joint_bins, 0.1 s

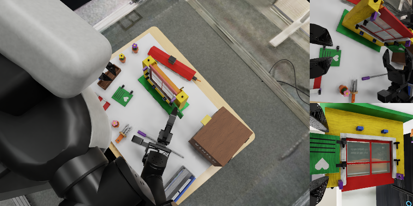R joints -5 -34 73 -71 47 18 -55, 336 -108 122, 86 50 -1, 1 -1 100, 92. L joints 45 62 -7 -133 13 25 -22, 199 169 173, 24 -59 -77, -93 -37 0, 22. Camera 117 -236 1142, 15 19 -97, 78 -62 0

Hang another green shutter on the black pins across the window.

128 127 128 127 128 128 128 255 128 128 128 128 128 128 128 59
